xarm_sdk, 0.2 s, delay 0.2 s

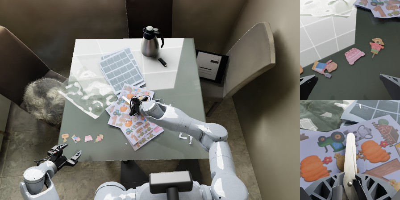R 524 149 31, 51 51 -70, 71 -70 0, 16. L 259 466 89, 64 -31 -70, -45 -89 -1, 78. Camera 48 52 1146, 41 -1 -91, -5 -100 -1
right.set_servo_cartesian([524.2, 149.2, 30.7, 180.0, -45.9, 45.3])
right.set_gripper_position(171)
left.set_servo_cartesian([259.3, 466.2, 88.7, -179.3, -45.2, -27.1])
left.set_gripper_position(845)

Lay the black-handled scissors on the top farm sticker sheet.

right.set_servo_cartesian([524.0, 150.1, 21.7, 180.1, -46.0, 45.3])
right.set_gripper_position(0)
left.set_servo_cartesian([259.5, 466.4, 88.5, -179.3, -45.2, -27.1])
left.set_gripper_position(850)
